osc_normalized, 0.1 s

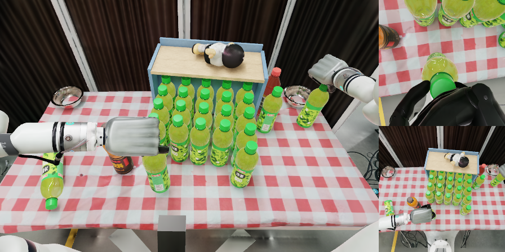R 613 -451 196, 10 -19 -98, 89 45 0, 29, tips -33 98 110, -52 121 132, -44 85 76, -55 85 60, -71 83 44. L 296 95 244, 15 -12 -98, -7 -99 11, 29, tips 27 97 111, 49 122 134, 51 84 90, 60 82 69, 72 87 49. Camera -20 -15 704, 64 3 -76, 5 -100 0

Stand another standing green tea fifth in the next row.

[-0.005, 0.000, 0.044, 0.000, 0.004, 0.000, 1.00, 0.000, 0.000, 0.000, 0.000, 0.000, 0.000, 0.000, 0.000, 0.000, 0.000, 0.000, 0.000, 0.000, 0.000, 0.000, 0.032, -0.156, -0.021, -0.006, -0.008, -0.082, 1.00, 0.000, 0.000, 0.000, 0.000, 0.000, 0.000, 0.000, 0.000, 0.000, 0.000, 0.000, 0.000, 0.000, 0.000, 0.000]
